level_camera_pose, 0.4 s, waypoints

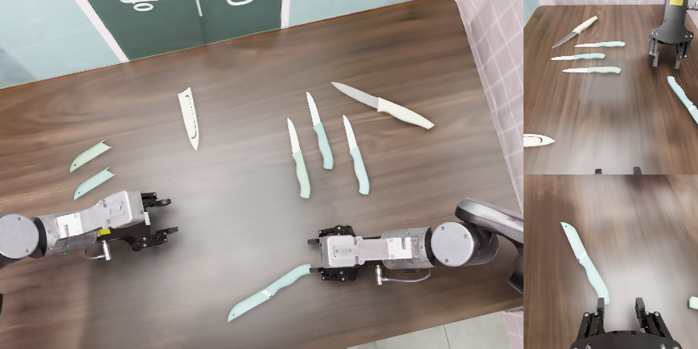R 96 905 8, -70 71 -5, -5 2 100, 39. L -160 874 69, 68 71 18, 26 0 -96, 40. Camera 951, 0 99 16, 100 0 0
R524726252430571495495502600039 L460719267568571518526500404040

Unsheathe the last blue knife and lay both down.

R518726245434570474463500593040 L460718267568571518526500404040
